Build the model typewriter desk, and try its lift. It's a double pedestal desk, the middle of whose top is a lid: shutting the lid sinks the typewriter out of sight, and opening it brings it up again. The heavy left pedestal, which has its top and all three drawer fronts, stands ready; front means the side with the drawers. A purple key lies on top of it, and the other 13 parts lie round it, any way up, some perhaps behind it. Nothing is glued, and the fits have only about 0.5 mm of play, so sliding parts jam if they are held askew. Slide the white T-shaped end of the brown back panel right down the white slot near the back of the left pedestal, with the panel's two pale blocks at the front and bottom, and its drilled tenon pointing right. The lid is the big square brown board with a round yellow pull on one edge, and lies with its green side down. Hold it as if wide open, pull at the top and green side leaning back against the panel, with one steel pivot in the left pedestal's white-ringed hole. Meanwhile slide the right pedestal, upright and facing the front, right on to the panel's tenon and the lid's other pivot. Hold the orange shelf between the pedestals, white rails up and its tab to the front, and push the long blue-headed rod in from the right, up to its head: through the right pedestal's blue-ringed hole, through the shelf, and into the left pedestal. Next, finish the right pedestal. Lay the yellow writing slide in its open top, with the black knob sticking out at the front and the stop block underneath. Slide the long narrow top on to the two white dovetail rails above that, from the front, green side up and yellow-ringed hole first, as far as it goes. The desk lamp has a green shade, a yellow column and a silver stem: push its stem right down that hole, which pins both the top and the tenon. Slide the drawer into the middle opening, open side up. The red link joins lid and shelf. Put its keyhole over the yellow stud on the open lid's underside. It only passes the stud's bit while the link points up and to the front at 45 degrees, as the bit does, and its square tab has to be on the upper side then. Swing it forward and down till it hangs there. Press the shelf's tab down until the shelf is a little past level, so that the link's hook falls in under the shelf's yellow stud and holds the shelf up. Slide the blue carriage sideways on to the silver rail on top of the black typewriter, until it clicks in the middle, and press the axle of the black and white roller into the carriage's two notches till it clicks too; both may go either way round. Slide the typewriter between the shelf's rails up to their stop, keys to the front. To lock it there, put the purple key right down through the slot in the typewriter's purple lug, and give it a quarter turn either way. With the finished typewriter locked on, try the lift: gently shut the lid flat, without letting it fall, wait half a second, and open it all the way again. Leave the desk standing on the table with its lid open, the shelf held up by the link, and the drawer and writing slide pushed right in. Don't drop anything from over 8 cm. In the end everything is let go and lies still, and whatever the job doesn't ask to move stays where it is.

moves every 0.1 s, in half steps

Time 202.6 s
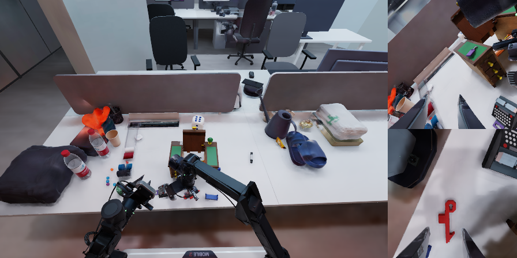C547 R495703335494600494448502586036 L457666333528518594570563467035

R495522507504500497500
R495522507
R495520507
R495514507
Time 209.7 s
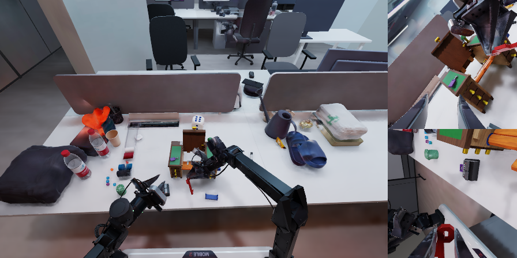C547 R500675339422559481558581512019 L475663331554507584555572458035

R498458514466522519490 L564476497525530507500
R498462514470518516490 L558476498523526505500
R499470508478514513490 L544480498519520503500
R499472508480512513490 L536480499516516502500
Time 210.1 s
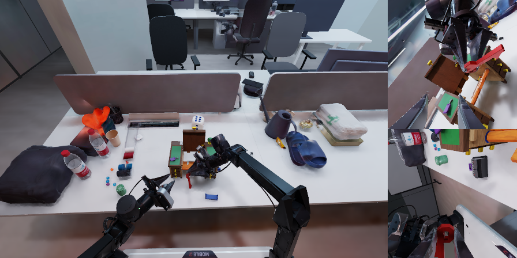C547 R501671341416551482553584492019 L484662331566501575547577458035

R499472508480510513490 L532482500516514502500
R499472508482508513490 L528484500514512502500
R499476506485506510490 L522484501512508502500
R499480504491504507490 L514486500508506501500
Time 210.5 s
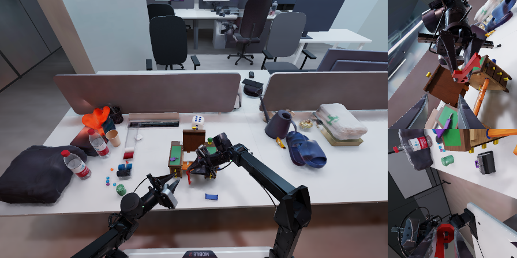C547 R501668342413545482549585478019 L489660331572496570543581460035

R499480506489504510490 L510488503508504501500
R499476508485504510490 L513490504508506501500
R499474510482506513490 L515490506508506501500
R499480506485504510490 L510490503508504501500
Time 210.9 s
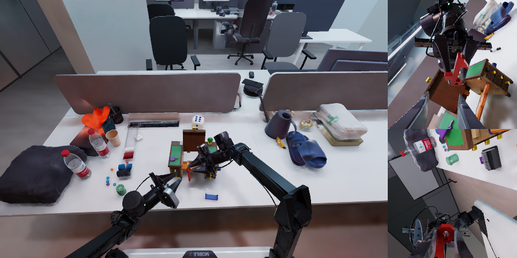C547 R501665343410541482544584469019 L492659332574495567542582461035

R499484504487502508490 L504492501506502501500
R499486504487502508490 L502494500
R499490504491502507490 L500496500
R499492504497500506490 L500494500
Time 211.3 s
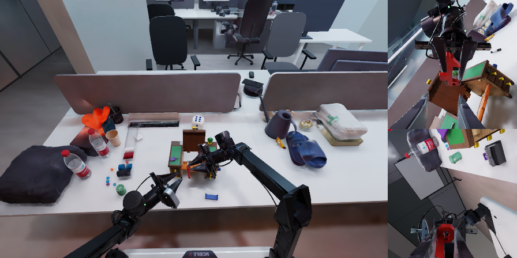C547 R501664344409538481542583462019 L492659332574494567541582461035

R498494500 L500494500
R498492500 L500496500
R498494500
R498494500
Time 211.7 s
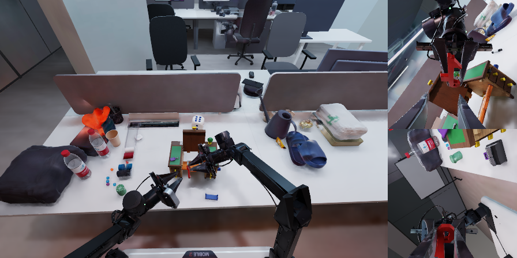C547 R501664344409537481541583462019 L492658332574493567541583462035

R498496502
hold
hold
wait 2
L512500511
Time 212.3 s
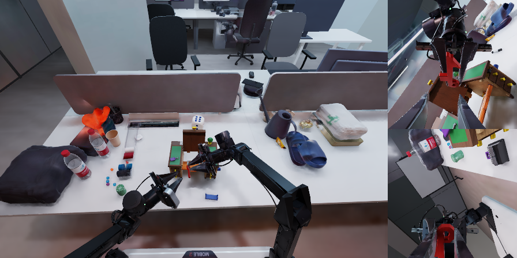C547 R501664344409536481540583462019 L492658332575494566541583462035

L523498521
L524496527502496500500
L519492524
L515494518
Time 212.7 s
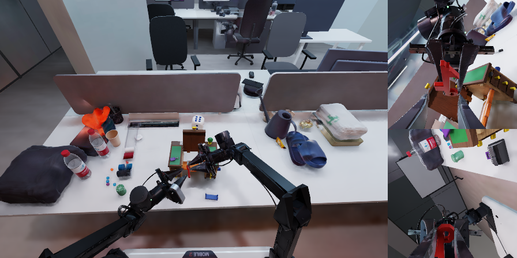C547 R501663344409536481540583463019 L497659336574494567540583462035

L512494514
L510494513
L508494511
L508496511
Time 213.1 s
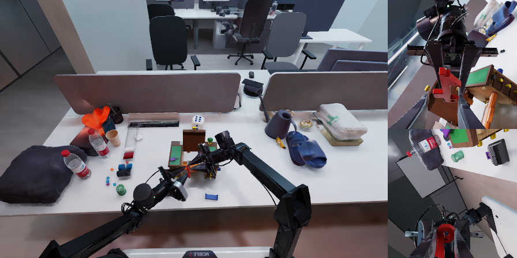C547 R501663344409536481540583463019 L499658338574494567541583462035

L510496513
L510496511
L505496507
L501496504
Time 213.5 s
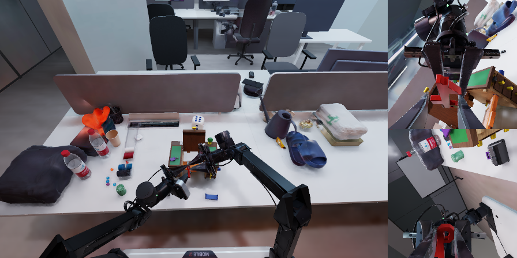C547 R501663344409536481540583463019 L501658339574494567541583462035

L498496502
hold
hold
hold
hold
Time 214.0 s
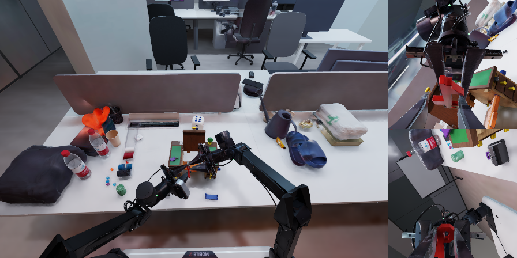C547 R501663344409536481540583463019 L501657340574493567541583463035

hold
hold
L500500500500500500472
L500500500500500500472
